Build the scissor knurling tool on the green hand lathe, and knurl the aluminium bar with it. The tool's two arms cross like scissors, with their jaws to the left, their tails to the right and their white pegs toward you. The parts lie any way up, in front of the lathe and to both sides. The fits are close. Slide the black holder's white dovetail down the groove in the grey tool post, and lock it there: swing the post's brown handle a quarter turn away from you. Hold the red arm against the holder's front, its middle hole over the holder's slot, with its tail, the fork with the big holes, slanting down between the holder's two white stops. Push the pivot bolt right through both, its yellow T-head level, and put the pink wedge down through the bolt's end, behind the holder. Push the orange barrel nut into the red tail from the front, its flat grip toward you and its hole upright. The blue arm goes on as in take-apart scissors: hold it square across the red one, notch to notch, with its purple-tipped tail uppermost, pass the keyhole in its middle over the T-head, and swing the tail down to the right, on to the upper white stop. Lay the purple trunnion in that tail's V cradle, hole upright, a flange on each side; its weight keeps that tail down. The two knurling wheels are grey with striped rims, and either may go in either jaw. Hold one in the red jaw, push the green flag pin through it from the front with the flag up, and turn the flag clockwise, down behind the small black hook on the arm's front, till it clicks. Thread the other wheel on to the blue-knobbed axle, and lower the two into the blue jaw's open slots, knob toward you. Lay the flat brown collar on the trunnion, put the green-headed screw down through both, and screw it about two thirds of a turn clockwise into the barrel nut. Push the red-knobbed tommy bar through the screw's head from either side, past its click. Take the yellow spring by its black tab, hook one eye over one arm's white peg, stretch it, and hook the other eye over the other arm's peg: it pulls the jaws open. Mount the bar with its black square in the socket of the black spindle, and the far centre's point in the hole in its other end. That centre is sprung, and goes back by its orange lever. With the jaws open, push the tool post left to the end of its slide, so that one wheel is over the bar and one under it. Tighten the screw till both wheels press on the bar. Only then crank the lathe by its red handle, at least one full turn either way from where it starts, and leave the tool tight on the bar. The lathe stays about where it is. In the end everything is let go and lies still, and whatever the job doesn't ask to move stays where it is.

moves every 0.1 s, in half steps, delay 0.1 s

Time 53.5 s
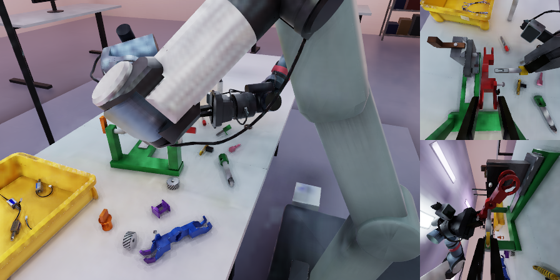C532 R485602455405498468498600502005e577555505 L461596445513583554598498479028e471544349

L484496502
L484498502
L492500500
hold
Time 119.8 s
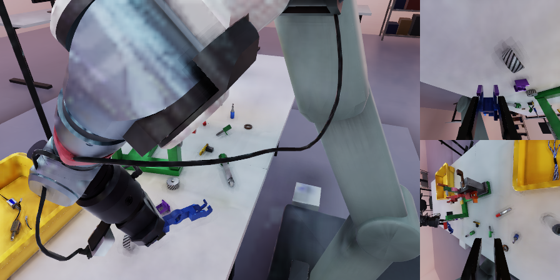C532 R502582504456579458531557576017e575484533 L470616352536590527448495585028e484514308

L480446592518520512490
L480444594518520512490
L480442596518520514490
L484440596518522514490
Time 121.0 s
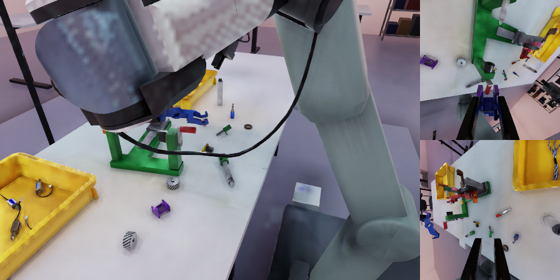C532 R502582504456579458531557576017e575484533 L465576408526584547498452588028e472516318

L525424566518528520490
L529430557518530520490
L531452541514530520490
L531470529514530520490
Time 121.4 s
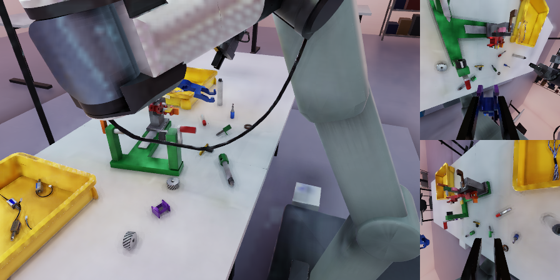C532 R502582504456579458531557576017e575484533 L471562420525581552523443579028e468516324

L524500522512532518490
L516522522510532516490
L510536526508530516490e497544530
L505542530508530518490
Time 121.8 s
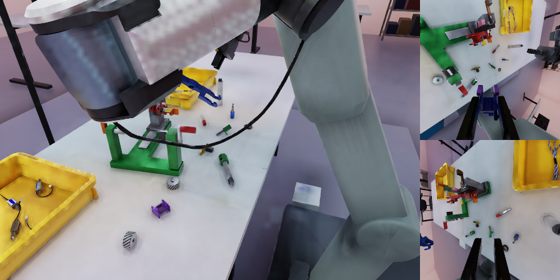C532 R502582504456579458531557576017e575484533 L475563425527580553548441565028e466520328

L505542536508530516490
L503542540508530518490
L501538544508530520490
L501534544508528520490
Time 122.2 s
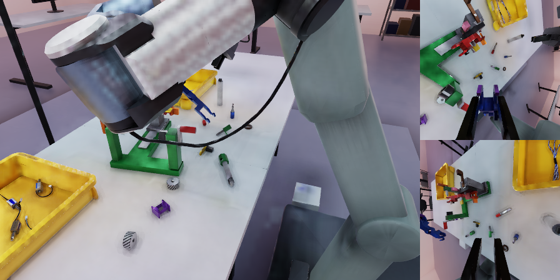C532 R502582504456579458531557576017e575484533 L476572433527581552570446548028e465528336

L499530546508528522490
L499530546508528522490
L501530546508528522490
L501530546506528522490
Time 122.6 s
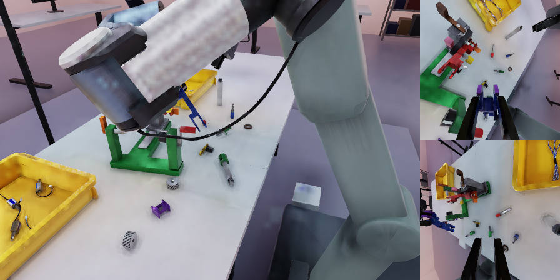C532 R502582504456579458531557576017e575484533 L475579442525582552586457528028e464533345

L501528546504528522490
L501526544506528524490
L501526544506528524490
L501526542504528524490
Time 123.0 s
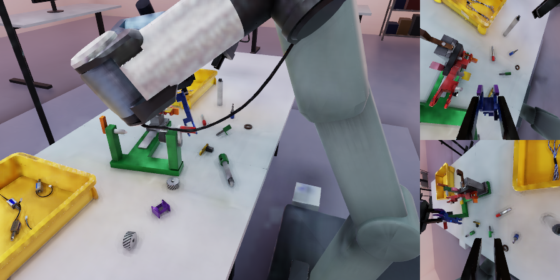C532 R502582504456579458531557576017e575484533 L475585451521584550596472506028e463536354

L501524544504528524490
L501524544504526524490
L499524540504524522490e509514540
L501522538504524522490e509514538
